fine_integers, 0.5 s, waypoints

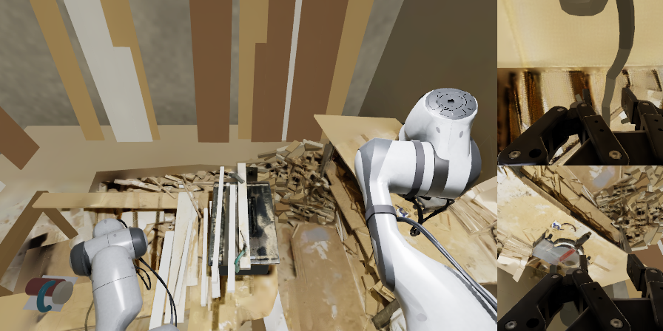R 435 -370 636, 41 -28 -87, 57 82 0, 45. L 453 699 -246, -1 0 -100, -23 97 1, 37. Camera -73 36 1136, 70 1 -71, 5 -100 3
43465,-37005,63612,7846,25162,-2120,4503,45266,69931,-24597,3563,-31164,-85,3655

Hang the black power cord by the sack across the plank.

43528,-36936,63626,7865,25171,-2104,4488,45266,69931,-18597,3672,-31160,-109,3603
